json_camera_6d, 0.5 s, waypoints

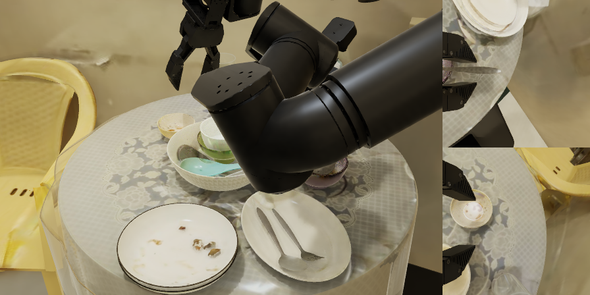R -76 -151 1161, -23 72 66, 84 -20 51, 70. L 265 -52 994, 53 43 74, 61 42 -68, 31. Camera 630, -1 -84 -54
{"right": {"position": [-0.076, -0.151, 1.161], "rotation": [-0.494, -0.670, 0.554, 0.838, -0.197, 0.509], "gripper": 0.070}, "left": {"position": [0.265, -0.052, 0.994], "rotation": [0.597, -0.801, 0.039, 0.605, 0.419, -0.677], "gripper": 0.031}}

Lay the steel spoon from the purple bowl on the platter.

{"right": {"position": [-0.076, -0.151, 1.161], "rotation": [-0.493, -0.670, 0.555, 0.838, -0.196, 0.509], "gripper": 0.070}, "left": {"position": [0.274, -0.063, 1.005], "rotation": [0.608, -0.794, 0.011, 0.577, 0.432, -0.693], "gripper": 0.032}}
